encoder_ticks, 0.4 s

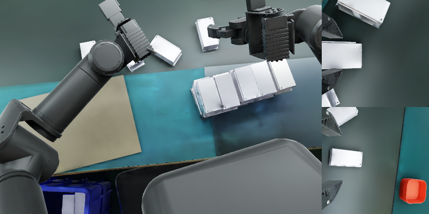R joints -18 -41 15 -116 -104 62 -67, 474 -211 156, 55 9 -83, 9 -100 -5, 82. L joints -47 22 -66 -81 116 15 80, 507 84 32, 31 13 -94, 38 -93 0, 61. Camera 148 47 867, 18 -4 -98, -21 -98 0
1846,1583,2222,725,860,2758,1284,82,1514,2295,1301,1129,3363,2219,2960,61

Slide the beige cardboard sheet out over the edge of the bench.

2016,1511,2072,615,864,2726,1410,82,1518,2395,1336,1034,3416,2259,2976,75
